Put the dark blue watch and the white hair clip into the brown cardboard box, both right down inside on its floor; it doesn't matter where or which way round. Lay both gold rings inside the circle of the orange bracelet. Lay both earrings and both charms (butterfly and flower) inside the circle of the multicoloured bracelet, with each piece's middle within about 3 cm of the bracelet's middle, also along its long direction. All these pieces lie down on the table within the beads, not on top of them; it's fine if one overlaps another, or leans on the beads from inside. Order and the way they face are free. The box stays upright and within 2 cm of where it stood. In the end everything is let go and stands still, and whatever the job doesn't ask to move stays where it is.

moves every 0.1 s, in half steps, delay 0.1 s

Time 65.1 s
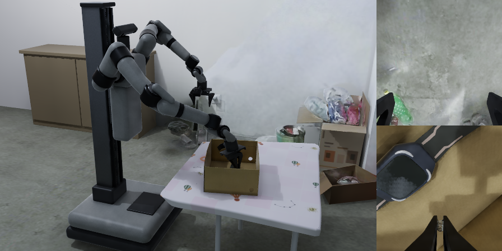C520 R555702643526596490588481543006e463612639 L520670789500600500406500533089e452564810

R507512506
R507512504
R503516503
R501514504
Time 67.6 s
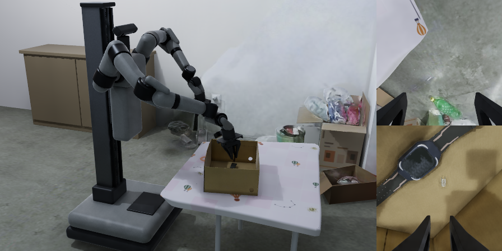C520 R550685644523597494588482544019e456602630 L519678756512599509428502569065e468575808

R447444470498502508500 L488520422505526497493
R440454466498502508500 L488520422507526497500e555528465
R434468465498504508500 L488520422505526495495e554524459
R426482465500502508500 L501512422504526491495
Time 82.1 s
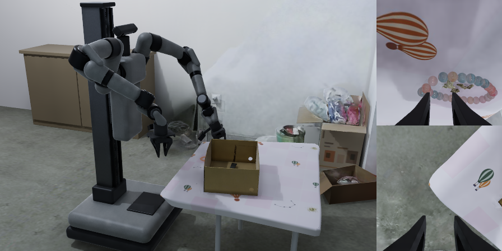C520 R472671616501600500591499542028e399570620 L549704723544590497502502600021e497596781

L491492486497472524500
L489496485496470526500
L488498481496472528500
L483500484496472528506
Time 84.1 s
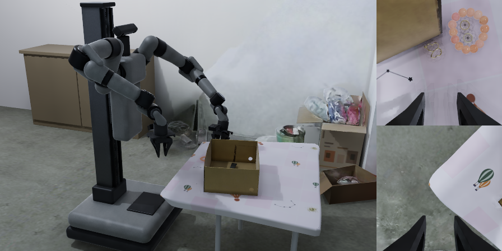C520 R472671616501600500591499542028e399570620 L537701702480590460415505553030e498610781

L487510485477470513500
L487508485479470514500
L485508482479470514500
L487506483479472514500
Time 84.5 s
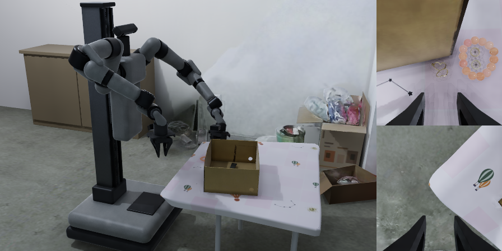C520 R472671616501600500591499542028e399570620 L535702697483580442406504534030e495614784

L490508488481474512500
L491506494488484508500
L493506494493494503500
L499504494
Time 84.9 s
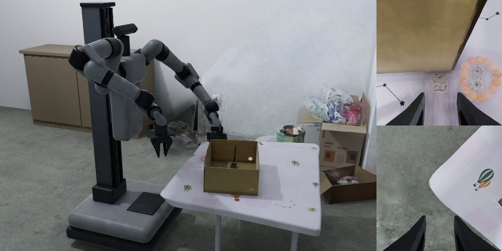C520 R472671616501600500591499542028e399570620 L533704695487572432402501520030e493618786

L502506492
L499508494
L498508491500498502500
L499508494
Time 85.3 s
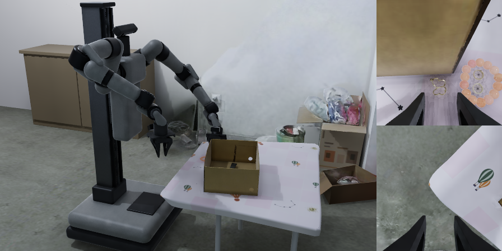C520 R472671616501600500591499542028e399570620 L533705694487571431402501519030e493620786

L501506496
L502504498
hold
hold
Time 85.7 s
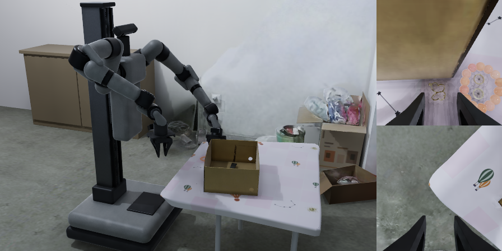C520 R472671616501600500591499542028e399570620 L532706693487571431402500519030e493621785

hold
hold
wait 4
L499504496
L500510492
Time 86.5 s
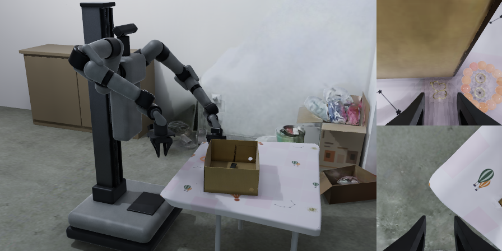C520 R472671616501600500591499542028e399570620 L533706693487571431402500519030e493621785

L500508492
L497508493
L499508494
L500510492
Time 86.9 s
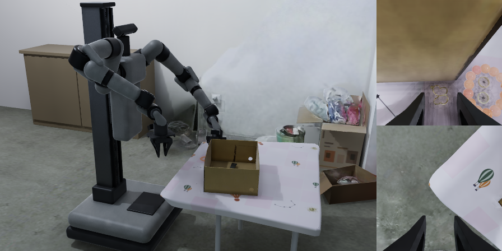C520 R472671616501600500591499542028e399570620 L533708691487571431402500518030e493622784

L498508491
L498506491498500500500
L499508494
L499508496
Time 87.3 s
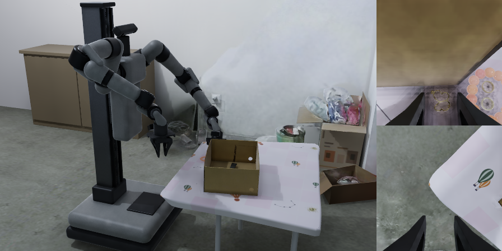C520 R472671616501600500591499542028e399570620 L533709690487571430402500518030e493624782

L497508497
L500500500
L500500500
L499494506
L499494506
L495494503
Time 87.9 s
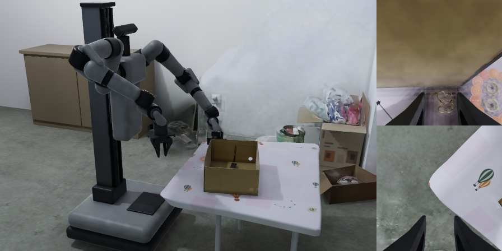C520 R472671616501600500591499542028e399570620 L534709690488571430402501518030e493624782

L490494500
L490494498
L494496501
L496498501
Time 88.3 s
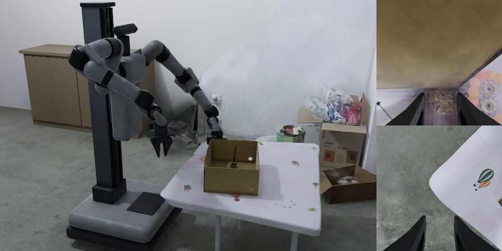C520 R472671616501600500591499542028e399570620 L533708690488570430402501518030e493624783

L494500501500502500470
L494500501500502500470
L494498501500502500482
L496498501
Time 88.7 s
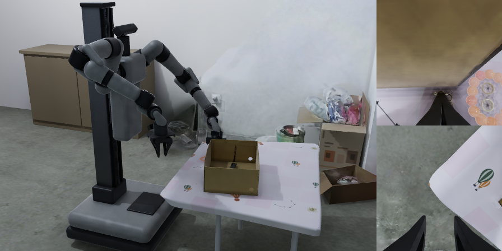C520 R472671616501600500591499542028e399570620 L533708690488571430402501518000e493624783

hold
hold
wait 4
L500498500500500500519
L500498498500500500519
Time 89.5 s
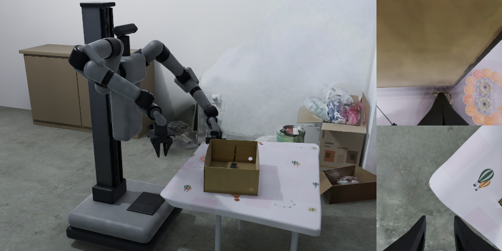C520 R472671616501600500591499542028e399570620 L532708690487571430402501519001e493623783

L504488511500500500530
L505480526500500500516
L507484522500500500509
L504496511
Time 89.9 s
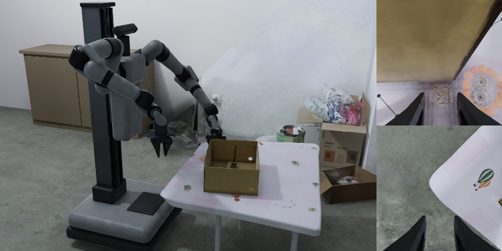C520 R472671616501600500591499542028e399570620 L533706693488571430402501518031e493621785

hold
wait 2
L497506493500500500496
L496510491
L497510493
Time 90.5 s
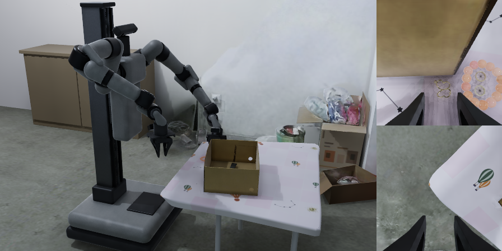C520 R472671616501600500591499542028e399570620 L533706693487571430402501519029e493621785

L498514498
L498516500
L497516497
L497514497
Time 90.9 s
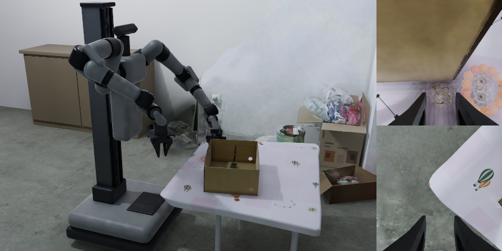C520 R472671616501600500591499542028e399570620 L532707692487570430402501519028e493622784

L498514498
L500512498
L500512500
L500510500
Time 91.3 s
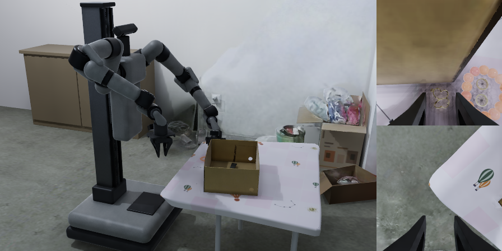C520 R472671616501600500591499542028e399570620 L532708691487571430402501519028e493623784

L500506500
L502504500
L502504500
L502504502
L502504502
L502504502
L502504502
L500504502
L500504502
L500504502
L500504502
L500504502
L500502502
L500498502
L500498502500498500473
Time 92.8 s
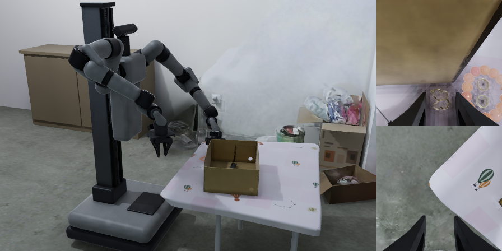C520 R472671616501600500591499542028e399570620 L532709691487571430402501519028e493623783

L500500502500498500473
L500500500502500500486
L498498500502500502486
L500498502502500502486
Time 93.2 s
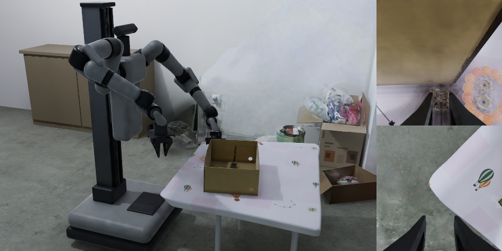C520 R472671616501600500591499542028e399570620 L532709691488571430402502518015e493623783

hold
hold
hold
hold
L501492506
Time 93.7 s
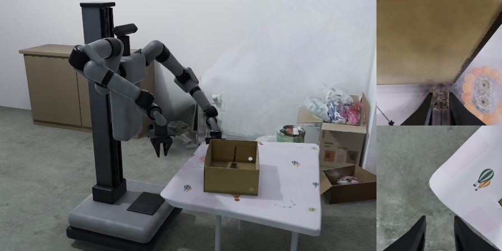C520 R472671616501600500591499542028e399570620 L532709691488571430402501518015e493623784

L501482513
L512474537502504498490
L525468557505508497490
L526474549503506495490
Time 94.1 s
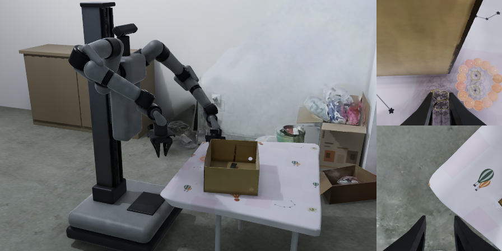C520 R472671616501600500591499542028e399570620 L532707696486572432402499520015e493620786

L533474544505512495490
L537474547507520495490
L554468553508520492490
L557472557508518492490
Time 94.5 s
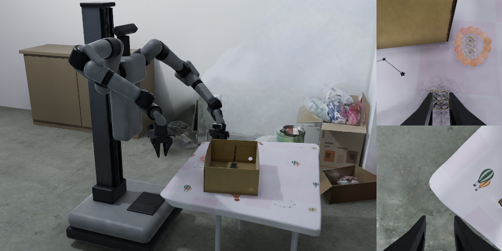C520 R472671616501600500591499542028e399570620 L537703706480575438405499530015e493615788

L550482560510520494490
L547488557510518494490
L548494551508518492490
L546498545508520492490
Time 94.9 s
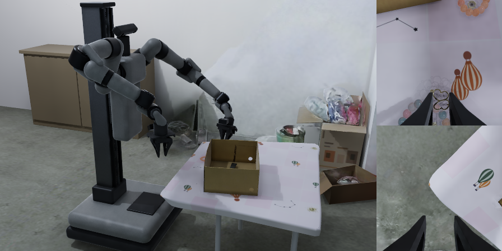C520 R472671616501600500591499542028e399570620 L546701719475581447409499541015e494613788

L542502544508520493490
L525498524503512495490
L519500514501512494490
L519504516503516495490
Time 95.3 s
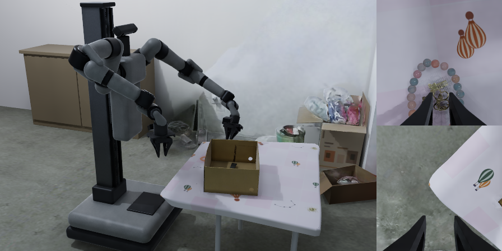C520 R472671616501600500591499542028e399570620 L553701727473584454413499550015e496614784

L522506521505514495490
L515506516503510497490
L509502506500508498490
L508506500
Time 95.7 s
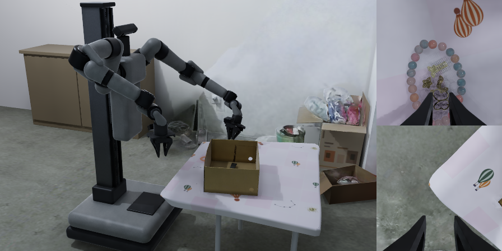C520 R472671616501600500591499542028e399570620 L556702732471587459417499556015e498616781

L502510498
L501510496
L498514498
L498514500
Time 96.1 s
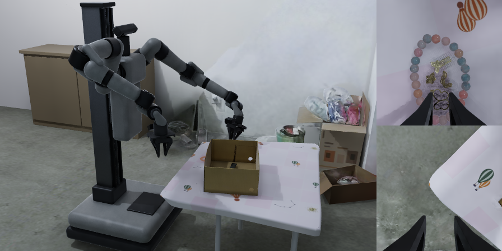C520 R472671616501600500591499542028e399570620 L558704732472587460418500557015e498617779

L498512498
L498510498
L498506498
L497504497
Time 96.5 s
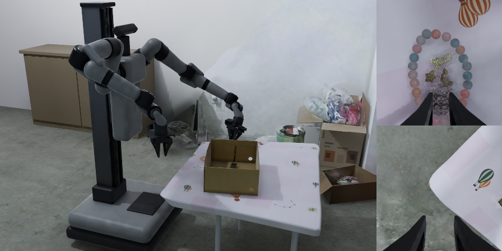C520 R472671616501600500591499542028e399570620 L558706733472587460418500557015e499618778

L498502498
hold
hold
hold
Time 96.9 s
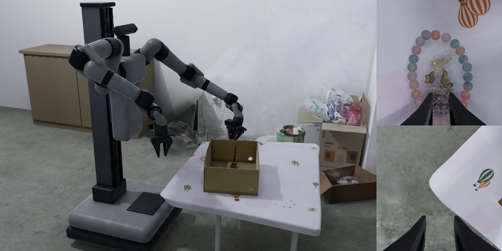C520 R472671616501600500591499542028e399570620 L558706732471587459418500558015e499619777

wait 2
L499502496
L497506493
L497506495
L498504498
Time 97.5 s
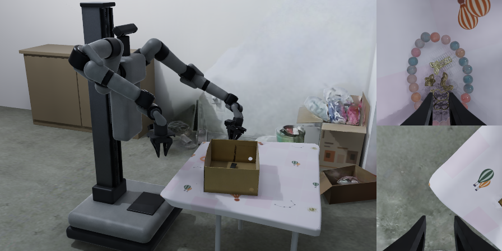C520 R472671616501600500591499542028e399570620 L557706732471587459419500558015e499619777

L500502500500500498514
L500500500500500498509
L502500500500500500508
hold
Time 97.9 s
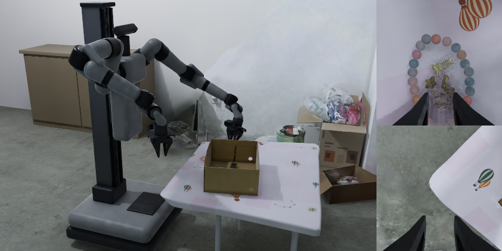C520 R472671616501600500591499542028e399570620 L557707731471587459419501558023e499619777

hold
hold
L502476509502500498500
L504454517
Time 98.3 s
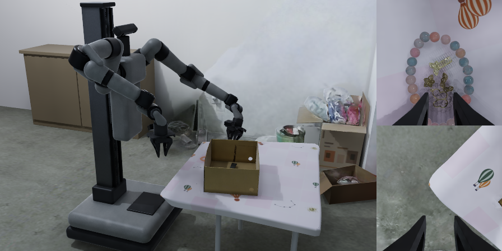C520 R472671616501600500591499542028e399570620 L557707732471587459419500558023e498618778

L495426542512498490505
L491406561522496482505
L485396570525498479506
L492398574523496478500
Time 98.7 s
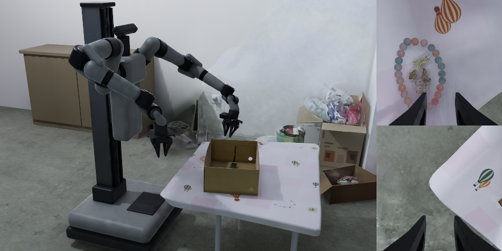C520 R472671616501600500591499542028e399570620 L552694738475592468420499559028e495605789

L493420560518496483500
L493440541513498488500
L499470522508498493500
L501488506
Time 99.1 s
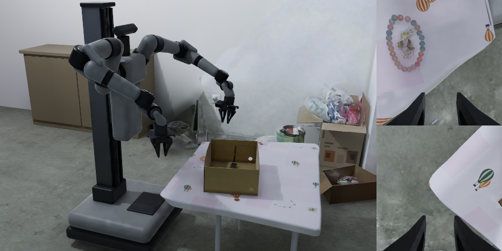C520 R472671616501600500591499542028e399570620 L550681747484596478419500559030e488590797

L503496505
L503498503
L503498503
L503496503
L503498503
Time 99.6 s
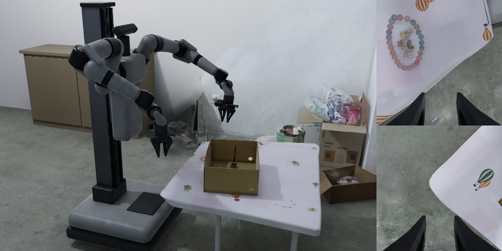C520 R472671616501600500591499542028e399570620 L550680748485597479419500559030e488589798

hold
hold
hold
hold
